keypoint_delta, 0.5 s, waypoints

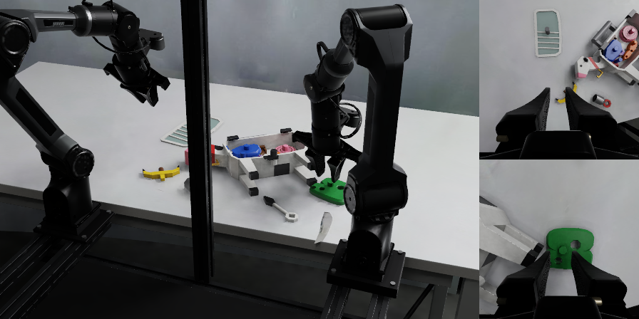R 190 692 1182, 12 98 15, 77 0 -64, 31. L -204 557 1284, 25 88 40, 84 0 -54, 22. Camera 740, 0 49 87, 100 0 0

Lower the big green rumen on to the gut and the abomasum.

R505519500498502502504500495 L500500500504500497496500502
